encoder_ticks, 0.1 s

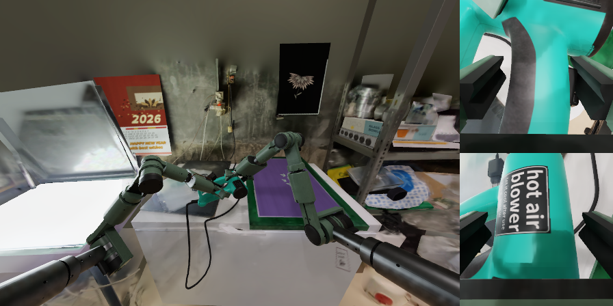R joints 162 -97 -83 -77 19 107 17, 706 -19 154, 46 47 -76, 33 -88 -35, 75. L joints 30 89 -60 -105 -37 91 -19, 633 30 143, 45 -62 -64, -81 -58 0, 56. Torso joints 541. Base. Camera 92 0 555, 92 0 -39, 0 -100 0
3890,942,1105,1166,2267,3267,2247,75,2392,3060,1369,852,1627,3081,1827,56,541,0,0,2048

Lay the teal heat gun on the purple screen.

3889,940,1104,1170,2267,3261,2247,75,2392,3060,1369,852,1627,3081,1827,15,541,0,0,2048
